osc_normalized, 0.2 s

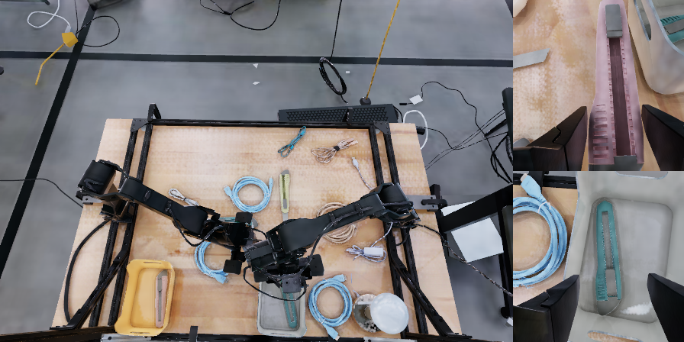R -220 -85 124, -44 -10 -89, -14 99 -4, 47. L -118 12 64, -11 -66 -75, -99 16 0, 35. Camera -295 4 1033, 41 1 -91, 2 -100 0

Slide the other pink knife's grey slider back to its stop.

[0.005, 0.004, 0.012, 0.000, 0.000, 0.000, -0.21, -0.003, 0.006, 0.006, 0.000, 0.000, 0.000, 1.00]
